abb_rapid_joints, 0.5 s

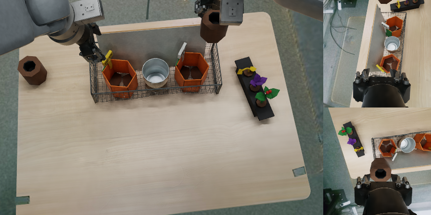R joints 27 62 -75 80 -19 27 -67, 601 -139 262, 24 -3 -97, 14 99 0, 64. L joints -43 -61 117 -84 -69 18 27, 579 145 209, 23 -25 -94, -97 -11 -21, 64. Camera 100 46 1077, 33 -4 -94, -11 -99 0
T_ROB_R: MoveAbsJ [26.7,62.0,-75.2,80.0,-18.8,27.0,-67.2], vmax, fine, tool0;
T_ROB_R: g_MoveTo 63.9;
T_ROB_L: MoveAbsJ [-43.4,-60.9,117.3,-83.6,-69.0,17.6,26.7], vmax, fine, tool0;
T_ROB_L: g_MoveTo 64.0;

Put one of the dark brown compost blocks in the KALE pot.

T_ROB_R: MoveAbsJ [21.9,66.4,-76.6,81.4,-22.2,20.0,-65.3], vmax, fine, tool0;
T_ROB_R: g_MoveTo 39.5;
T_ROB_L: MoveAbsJ [-44.1,-60.1,122.6,-76.4,-55.1,6.0,37.4], vmax, fine, tool0;
T_ROB_L: g_MoveTo 76.6;
